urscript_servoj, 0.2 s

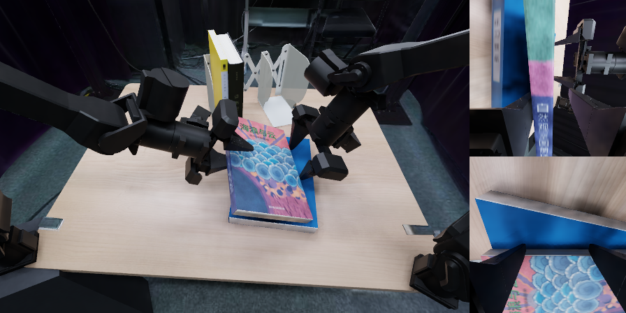R joints -26 95 56 -42 -20 115, 226 -159 46, -6 37 -93, -99 -17 0, 84. L joints 5 97 44 23 19 -79, 185 -34 105, 15 -87 -46, 8 -46 89, 42. Camera -119 -38 465, 64 4 -77, 6 -100 0
servoj([-0.4522, 1.6605, 0.9843, -0.7310, -0.3514, 2.0131]) # right
rq_move(5) # right
servoj([0.0840, 1.6905, 0.7740, 0.4043, 0.3292, -1.3864]) # left
rq_move(131) # left

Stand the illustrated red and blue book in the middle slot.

servoj([-0.4524, 1.6603, 0.9836, -0.7312, -0.3504, 2.0121]) # right
rq_move(0) # right
servoj([0.0696, 1.7382, 0.8300, 0.3819, 0.3173, -1.3845]) # left
rq_move(163) # left
